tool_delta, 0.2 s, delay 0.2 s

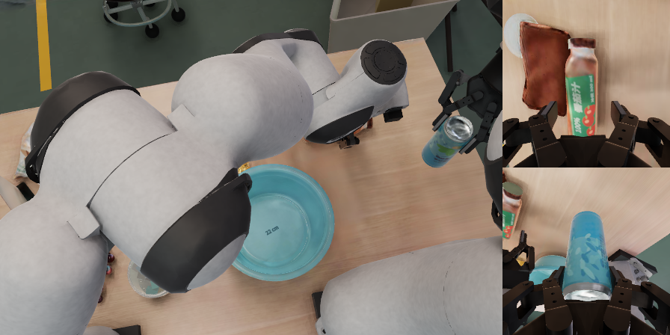R 345 777 361, -43 81 -40, 68 0 -73, 49. L 174 923 458, -4 98 20, 16 21 -97, 64. Camera 992, 0 93 36, 100 0 0

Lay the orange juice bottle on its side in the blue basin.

R500500500500500500460 L501499535500500500496
